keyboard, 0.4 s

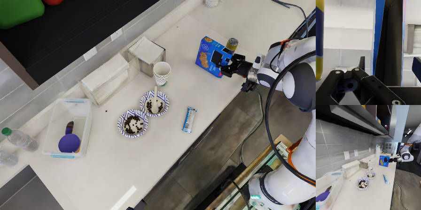R 319 926 724, -72 32 62, -64 3 -77, 70. Camera 1043, -1 89 45, 100 1 0

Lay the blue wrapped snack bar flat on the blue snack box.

> d32 r22 s28 k1 x1
